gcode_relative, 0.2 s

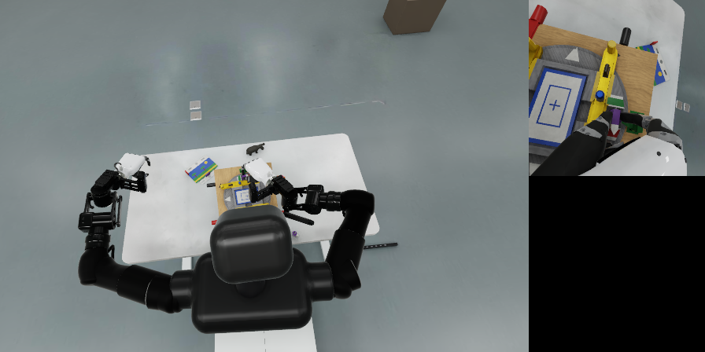R 450 22 167, 19 60 -78, 86 28 43, 7, tips -3 148 194, -4 161 211, -20 118 166, -41 123 160, -62 131 156. L 512 416 175, 27 -25 -93, 93 -20 32, 32, tips 13 118 202, 14 169 216, 27 115 170, 49 119 164, 70 124 158. Camera -108 -35 1151, 49 -3 -87, -8 -100 -1

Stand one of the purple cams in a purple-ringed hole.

T1 G91 G1 X0.9 Y1.1 Z-1.7 A0.1 B-0.1 C0.1 S0.0
T2 G91 G1 X0.0 Y0.0 Z0.0 A0.0 B0.0 C0.0 S30.1
